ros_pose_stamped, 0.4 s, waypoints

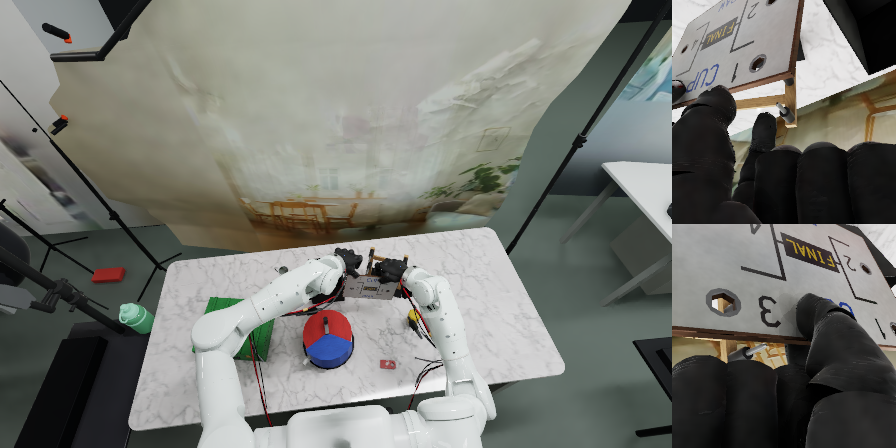R 511 -184 249, 3 77 -63, -98 14 13, 2, tips 14 -128 192, 8 -145 191, -9 -122 125, 3 -126 100, 12 -120 79. L 521 -110 293, -17 -49 -85, 98 -9 -15, 26, tips -21 125 217, -17 156 199, -22 124 120, -8 125 110, 5 126 101. Camera -46 -7 1296, 62 -4 -78, -10 -99 -3
right_pose: {position: {x: 0.5109, y: -0.1838, z: 0.2490}, orientation: {x: -0.571, y: 0.700, z: 0.322, w: 0.283}}
right_gripper: {position: 0.0020}
right_thumb: {thumb_x: 0.0137, thumb_y: -0.1281, thumb_z: 0.1923}
right_index: {index_x: 0.0078, index_y: -0.1451, index_z: 0.1907}
right_middle: {middle_x: -0.0094, middle_y: -0.1217, middle_z: 0.1253}
right_ring: {ring_x: 0.0028, ring_y: -0.1261, ring_z: 0.1002}
right_little: {little_x: 0.0117, little_y: -0.1205, little_z: 0.0791}
left_pose: {position: {x: 0.5210, y: -0.1103, z: 0.2932}, orientation: {x: 0.699, y: 0.663, z: -0.240, w: 0.122}}
left_gripper: {position: 0.0265}
left_thumb: {thumb_x: -0.0206, thumb_y: 0.1248, thumb_z: 0.2171}
left_index: {index_x: -0.0173, index_y: 0.1561, index_z: 0.1985}
left_middle: {middle_x: -0.0221, middle_y: 0.1244, middle_z: 0.1202}
left_ring: {ring_x: -0.0080, ring_y: 0.1254, ring_z: 0.1104}
left_little: {little_x: 0.0046, little_y: 0.1260, little_z: 0.1015}

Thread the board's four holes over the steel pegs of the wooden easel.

right_pose: {position: {x: 0.5208, y: -0.2072, z: 0.2386}, orientation: {x: -0.517, y: 0.763, z: 0.310, w: 0.234}}
right_gripper: {position: 0.0000}
right_thumb: {thumb_x: 0.0137, thumb_y: -0.1283, thumb_z: 0.1923}
left_pose: {position: {x: 0.5315, y: -0.0499, z: 0.2898}, orientation: {x: 0.636, y: 0.692, z: -0.296, w: 0.172}}
left_gripper: {position: 0.0300}
left_thumb: {thumb_x: -0.0205, thumb_y: 0.1249, thumb_z: 0.2170}
left_index: {index_x: -0.0173, index_y: 0.1560, index_z: 0.1985}
